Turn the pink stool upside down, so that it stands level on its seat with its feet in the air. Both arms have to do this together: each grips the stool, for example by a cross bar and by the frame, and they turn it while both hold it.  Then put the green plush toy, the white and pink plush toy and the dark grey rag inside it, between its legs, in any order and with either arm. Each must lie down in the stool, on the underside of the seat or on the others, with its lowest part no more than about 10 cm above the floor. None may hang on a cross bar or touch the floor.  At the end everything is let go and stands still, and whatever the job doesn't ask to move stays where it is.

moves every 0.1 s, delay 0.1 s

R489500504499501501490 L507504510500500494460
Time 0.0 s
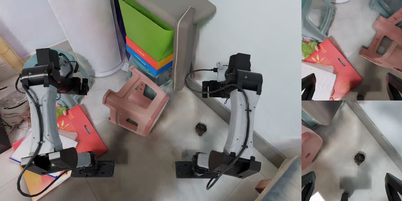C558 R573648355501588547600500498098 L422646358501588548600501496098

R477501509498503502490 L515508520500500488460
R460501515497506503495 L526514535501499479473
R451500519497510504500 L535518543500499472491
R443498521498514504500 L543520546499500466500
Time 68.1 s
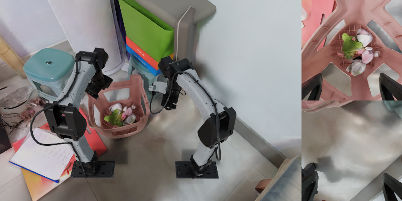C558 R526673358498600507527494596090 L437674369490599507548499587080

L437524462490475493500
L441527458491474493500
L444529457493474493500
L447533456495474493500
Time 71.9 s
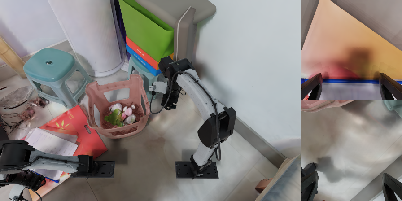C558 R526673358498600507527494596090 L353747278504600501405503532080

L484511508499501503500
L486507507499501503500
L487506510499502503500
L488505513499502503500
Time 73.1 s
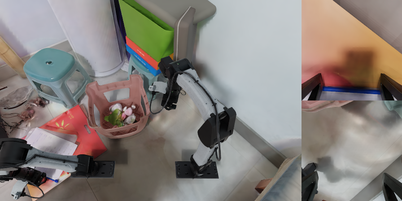C558 R526673358498600507527494596090 L350752281502600495404503528079

L492500518506505501500
L492496513506505501500
L492481510505505501500
L491466506505505501500
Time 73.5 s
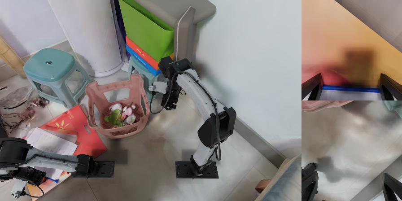C558 R526673358498600507527494596090 L350752282502600496404503528079

L489448504504505502500
L480433501502504506500
L473445499501503510500
L475465499500503510500
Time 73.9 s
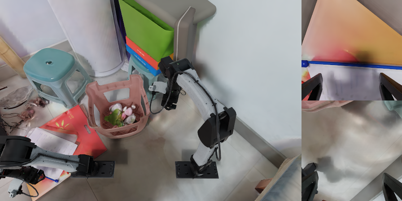C558 R526673358498600507527494596090 L352740284508600500405507531079

L486482500500502506500
L490486500500502504500
L490486500500502504500
L490486500500502504500
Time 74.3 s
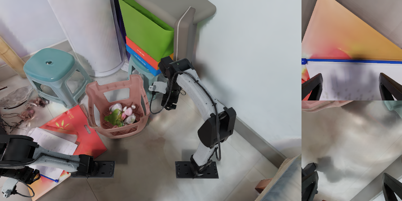C558 R526673358498600507527494596090 L350737283504600500405504531079

L489487500500502504500
L490489500500501504500
L494494500
L499498500
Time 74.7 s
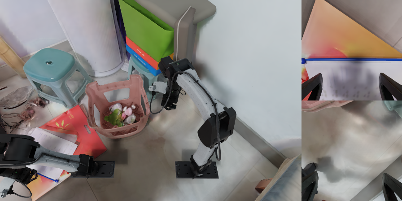C558 R526673358498600507527494596090 L347734283501600500406501533079

hold
hold
hold
hold
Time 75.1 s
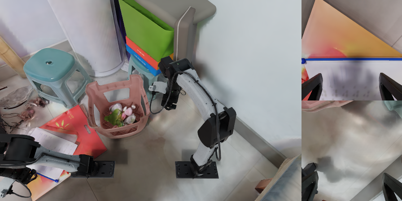C558 R526673358498600507527494596090 L347733283501600500406501533079

hold
hold
hold
hold
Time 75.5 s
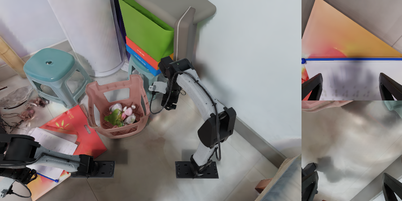C558 R526673358498600507527494596090 L347733283501600500406501533079

hold
hold
hold
hold
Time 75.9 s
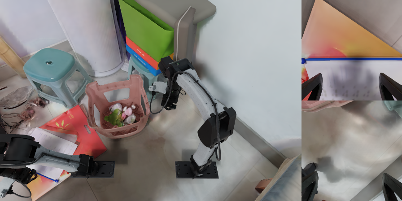C558 R526673358498600507527494596090 L347733283501600500406501533079

done
